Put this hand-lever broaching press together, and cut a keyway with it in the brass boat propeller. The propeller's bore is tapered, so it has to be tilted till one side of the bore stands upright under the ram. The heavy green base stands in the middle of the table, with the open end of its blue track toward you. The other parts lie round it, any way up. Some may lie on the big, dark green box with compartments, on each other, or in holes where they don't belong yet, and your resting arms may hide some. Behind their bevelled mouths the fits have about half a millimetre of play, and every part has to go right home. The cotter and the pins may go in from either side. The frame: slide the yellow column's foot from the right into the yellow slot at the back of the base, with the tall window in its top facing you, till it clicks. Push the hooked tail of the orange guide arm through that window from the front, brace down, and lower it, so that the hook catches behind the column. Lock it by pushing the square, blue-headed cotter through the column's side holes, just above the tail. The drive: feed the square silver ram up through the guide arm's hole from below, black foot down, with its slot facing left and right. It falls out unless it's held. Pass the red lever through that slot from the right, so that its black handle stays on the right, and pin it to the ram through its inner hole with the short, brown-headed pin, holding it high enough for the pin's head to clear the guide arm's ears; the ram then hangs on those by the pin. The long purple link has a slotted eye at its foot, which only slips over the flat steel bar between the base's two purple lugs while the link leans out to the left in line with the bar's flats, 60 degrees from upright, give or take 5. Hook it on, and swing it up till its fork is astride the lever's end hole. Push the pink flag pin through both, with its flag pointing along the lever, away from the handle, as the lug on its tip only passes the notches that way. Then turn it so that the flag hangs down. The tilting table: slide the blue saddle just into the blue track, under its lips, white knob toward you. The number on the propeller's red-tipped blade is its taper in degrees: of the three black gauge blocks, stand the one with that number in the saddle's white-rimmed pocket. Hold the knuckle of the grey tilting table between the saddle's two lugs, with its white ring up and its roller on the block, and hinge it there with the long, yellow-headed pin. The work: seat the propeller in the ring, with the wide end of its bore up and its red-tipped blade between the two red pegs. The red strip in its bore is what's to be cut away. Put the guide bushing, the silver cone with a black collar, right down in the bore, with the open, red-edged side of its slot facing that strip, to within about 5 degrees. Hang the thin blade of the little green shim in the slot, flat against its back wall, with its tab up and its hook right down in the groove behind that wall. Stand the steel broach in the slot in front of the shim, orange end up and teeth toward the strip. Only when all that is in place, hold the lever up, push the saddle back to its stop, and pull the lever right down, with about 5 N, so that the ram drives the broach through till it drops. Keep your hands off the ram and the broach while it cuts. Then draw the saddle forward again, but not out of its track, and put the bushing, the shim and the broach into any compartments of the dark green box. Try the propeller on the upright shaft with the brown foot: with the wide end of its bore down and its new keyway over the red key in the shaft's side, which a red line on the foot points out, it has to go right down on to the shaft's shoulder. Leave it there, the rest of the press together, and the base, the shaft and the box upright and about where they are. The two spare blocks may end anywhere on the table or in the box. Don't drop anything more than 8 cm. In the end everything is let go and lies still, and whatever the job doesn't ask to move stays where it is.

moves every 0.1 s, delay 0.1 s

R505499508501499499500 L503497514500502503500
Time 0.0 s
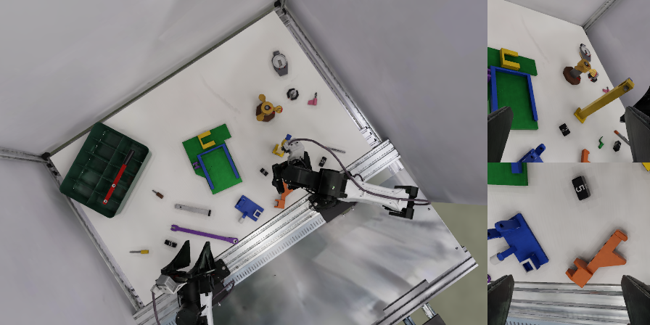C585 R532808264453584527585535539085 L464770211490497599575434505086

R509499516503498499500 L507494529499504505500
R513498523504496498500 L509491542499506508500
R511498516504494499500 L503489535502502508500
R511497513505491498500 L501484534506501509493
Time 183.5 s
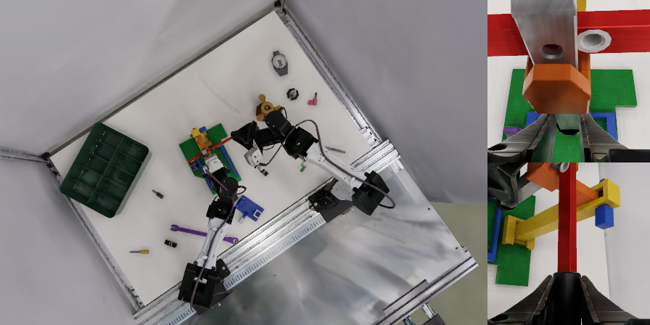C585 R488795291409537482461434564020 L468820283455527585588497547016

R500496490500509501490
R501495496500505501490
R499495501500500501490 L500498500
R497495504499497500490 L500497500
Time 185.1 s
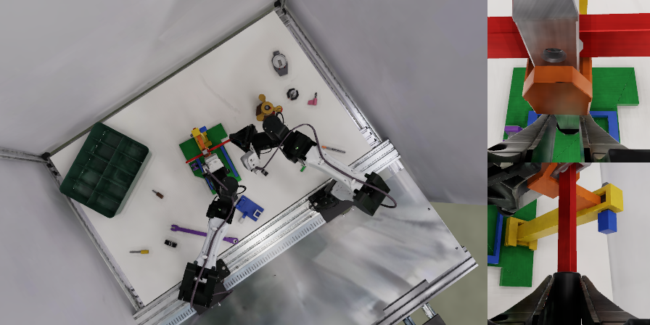C585 R487795290409538485462434565020 L468820283455527585588498547016

R499496501
R499496501
R499496501
R499496501
R499496501
R499497501
R499497501
R499497501
R499497501
R499497501
R499497501
R499498501
R499498501
R499498501
R499498501 L500500500500500500530
R499498501 L500500499499500500530
L500501499499500500524
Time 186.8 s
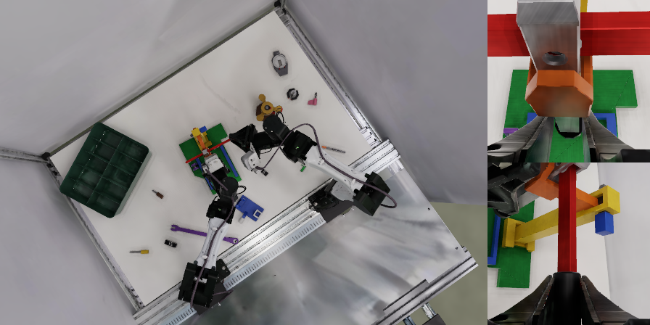C585 R487794290408537485462434565020 L468819284455527585588497547032

L500502499
L500503499
L500503499
L500503499
L501509494497499500500
L502515490496499500500
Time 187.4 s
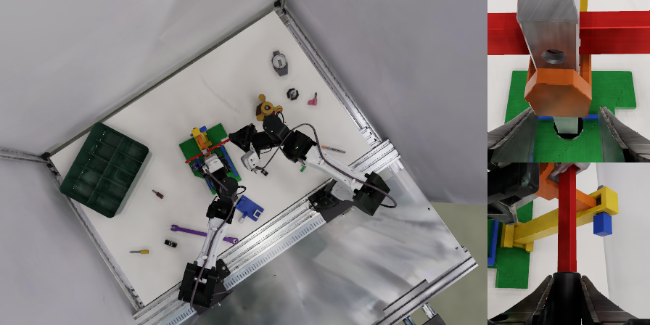C585 R487794290408537485462433564020 L468819284455526586588497547045

L505511487497499500500
L505506483497498500500
L504499479498497500500
L502494476498497500500
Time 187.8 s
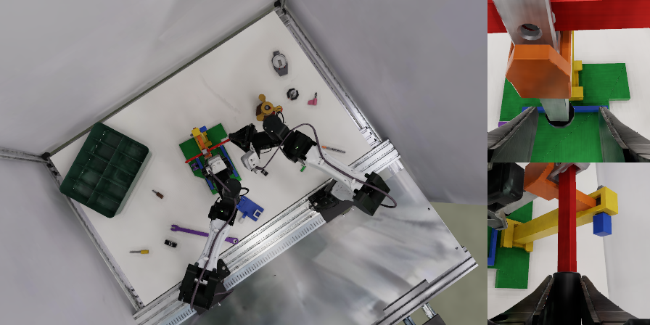C585 R487794290408537485463433564020 L472819282458527586589497545045

L501487476499497500500
L500483477498497501500
L498492482497497501500
L495502488496496501500
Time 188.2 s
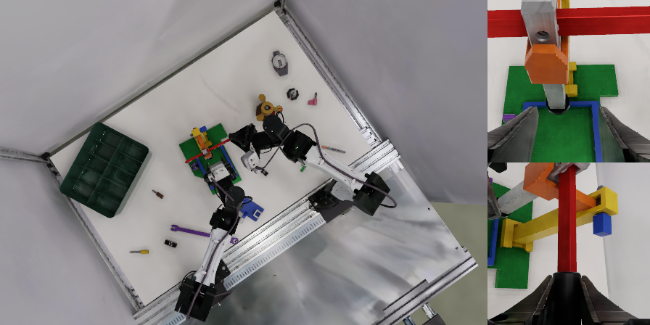C585 R487794290408537485463433564020 L474810277459525588590495544045

L494509493496496501500
L494511496497496501500
L495509497498497501500
L495507498498497500500
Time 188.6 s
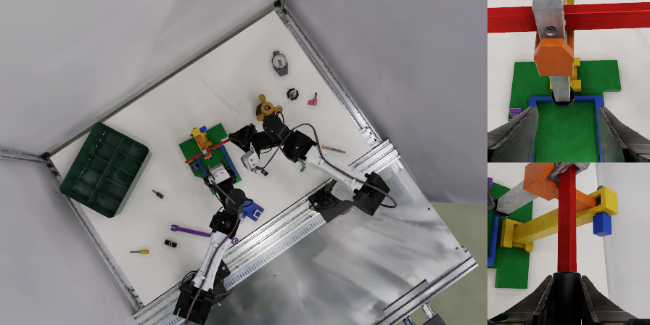C585 R487794290408537485463433564020 L474810275458526587590496544045

L496508498498497500500
L497508498
L497506499
L499505500
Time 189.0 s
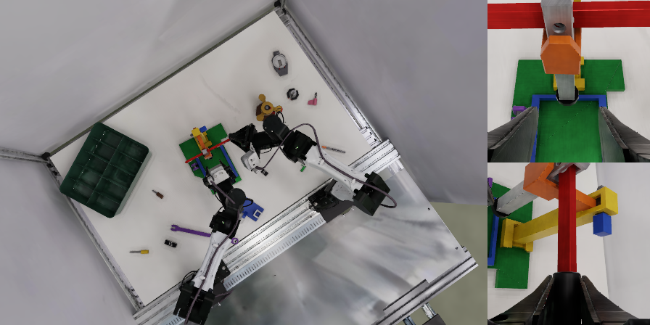C585 R487794290408537485463433564020 L473810275456527586588496546045

L499505501
L500504501
L500503501
hold
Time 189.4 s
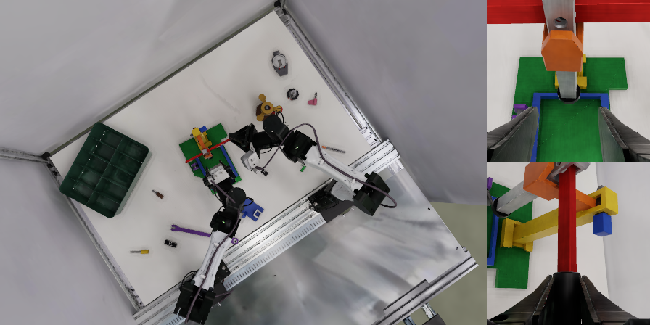C585 R487794290408537485463433564020 L473812275455528585588497547045

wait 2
R501498500
R501495499
R501493499
R501491499
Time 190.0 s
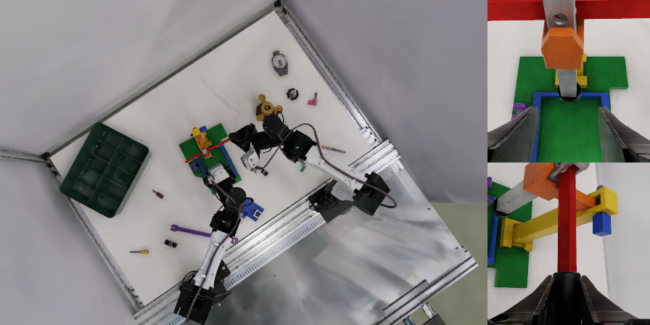C585 R487793290408537485463433565020 L473812275455528585588497547045

R501493499
R501495498
R501497498
R501498498
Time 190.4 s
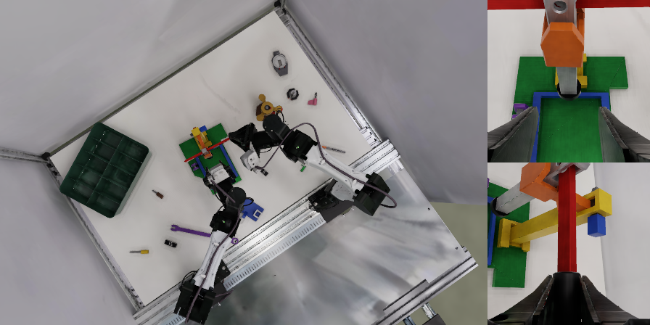C585 R486792290408537486463433565020 L473812275455528585588497547045

R501498498
R501498498
R501498498
R501498498
R501498498
R501497499
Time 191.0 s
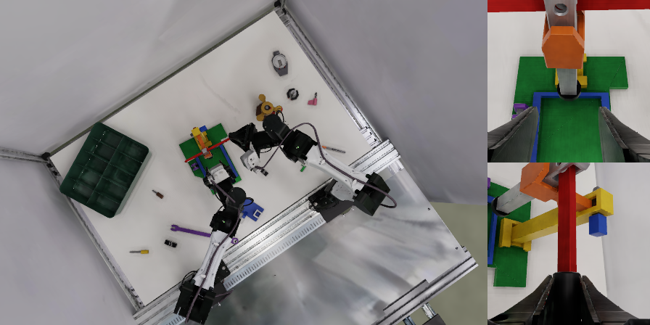C585 R487792290409538486462434565020 L473812275455528585588497547045

R501497499
R500497499
R500498499
R500498499
R500498499
R500498499
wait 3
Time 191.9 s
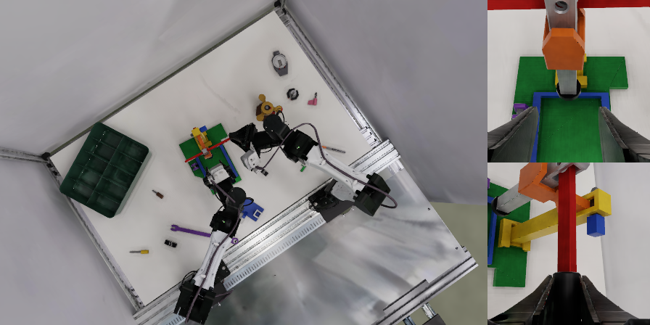C585 R487792290408538486463434565020 L473812275455528585588497547045

hold
L489506493499497499500
L477513486498493499500
L468519480496490498500
L461525472495488498500
L460523468496486497500
L463521466496487497500
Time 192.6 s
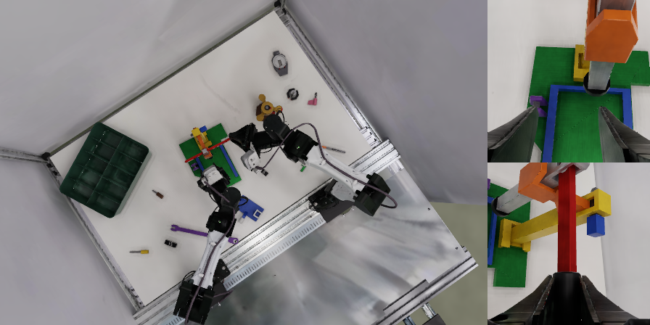C585 R487791290408538485463434565020 L466817271450531581585497553045

L463521464496486498500
L462523462496485498500
L462523462496485499500
L461523461496485499500
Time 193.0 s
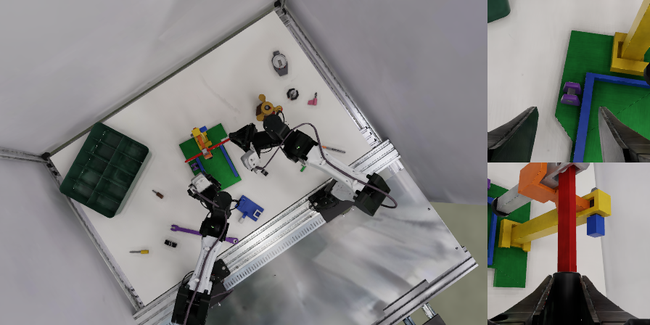C585 R487791290408537485462434565020 L457823264443535575579496562045

L460522461496485499500
L462521462496486500500
L462521462496486500500
L462521462497486500500
